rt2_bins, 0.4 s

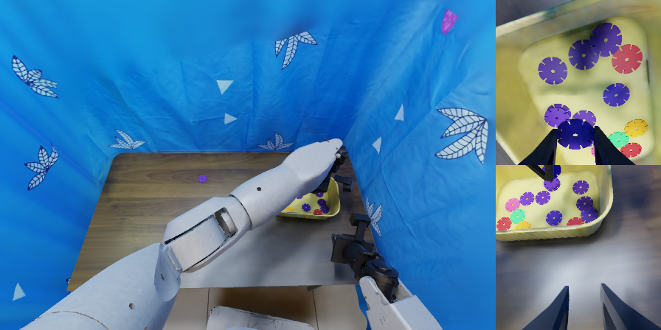R 401 -161 116, 64 16 -75, 9 -99 -14, 27. L 578 -90 76, -1 1 -100, -98 20 1, 30. Base. Head 10 58. Camera 147 69 844, 53 9 -84, 18 -98 0

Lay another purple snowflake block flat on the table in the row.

0 128 128 128 128 128 128 175 131 127 134 127 127 129 185 128 128 128 128 128
